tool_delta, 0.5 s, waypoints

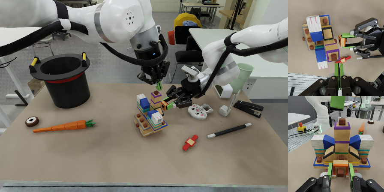R 105 463 527, -85 27 -45, -47 1 88, 31. L 61 347 497, 31 95 0, 83 -27 49, 0. Camera 562, 1 62 78, 100 -1 0

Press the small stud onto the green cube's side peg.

R502503504500501500469 L500500500
